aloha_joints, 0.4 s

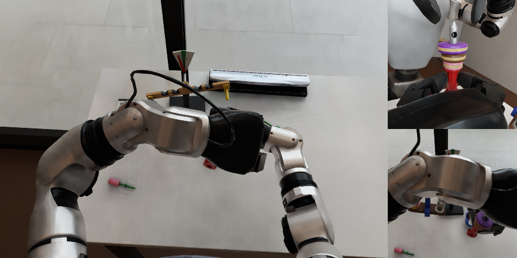R joints -42 -17 11 52 20 -23 66, 271 -37 132, -74 67 3, 65 71 27, 14, tips -12 68 124, -12 90 121, -48 37 56. L joints -78 29 -40 -9 33 -39 -45, 250 -46 223, 36 16 -92, -28 -92 -27, 48, tips 26 56 123, 28 114 129, 51 42 48. Camera 0 -6 709, 50 1 -86, 1 -100 -1
[-1.367, 0.506, -0.693, -0.157, 0.575, -0.687, -0.792, 0.50, 0.026, 0.056, 0.123, 0.028, 0.114, 0.129, 0.051, 0.042, 0.048, -0.731, -0.300, 0.192, 0.906, 0.357, -0.397, 1.153, 0.15, -0.012, 0.068, 0.124, -0.012, 0.090, 0.121, -0.048, 0.037, 0.056]

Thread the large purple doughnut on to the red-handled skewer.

[-1.367, 0.516, -0.688, -0.221, 0.552, -0.593, -0.863, 0.58, 0.026, 0.057, 0.123, 0.028, 0.113, 0.129, 0.051, 0.042, 0.048, -0.655, -0.518, 0.261, 0.461, 0.158, -0.283, 0.956, 0.00, -0.012, 0.067, 0.124, -0.012, 0.090, 0.122, -0.048, 0.037, 0.056]
